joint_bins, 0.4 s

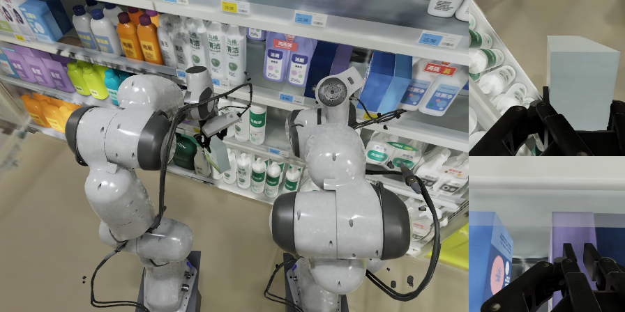R joints -26 -36 22 -159 -1 174 16, 509 -311 825, 72 -25 -64, 32 95 -1, 18. L joints -12 -2 -2 -137 -10 129 -45, 439 111 607, -14 -10 -99, -59 81 0, 49. Camera -319 -20 1559, 60 4 -80, 3 -100 -3

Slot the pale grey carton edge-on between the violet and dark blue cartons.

152 76 113 117 136 85 123 51 125 115 118 146 114 93 100 25
